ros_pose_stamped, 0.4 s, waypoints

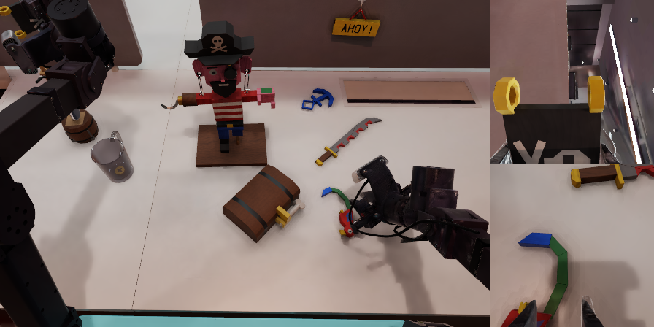R 301 -255 49, 56 37 -74, 56 -83 0, 28. L 542 399 334, 58 82 2, -1 -2 100, 56. Camera -21 -14 690, 54 2 -84, 2 -100 -1
right_pose: {position: {x: 0.3008, y: -0.2549, z: 0.0495}, orientation: {x: -0.892, y: -0.272, z: -0.346, w: 0.103}}
right_gripper: {position: 0.0278}
left_pose: {position: {x: 0.5422, y: 0.3988, z: 0.3337}, orientation: {x: 0.213, y: 0.668, z: 0.680, w: 0.215}}
left_gripper: {position: 0.0556}

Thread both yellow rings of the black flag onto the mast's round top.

right_pose: {position: {x: 0.3009, y: -0.2550, z: 0.0495}, orientation: {x: -0.892, y: -0.272, z: -0.347, w: 0.103}}
right_gripper: {position: 0.0268}
left_pose: {position: {x: 0.5422, y: 0.3989, z: 0.3218}, orientation: {x: 0.214, y: 0.668, z: 0.680, w: 0.214}}
left_gripper: {position: 0.0147}
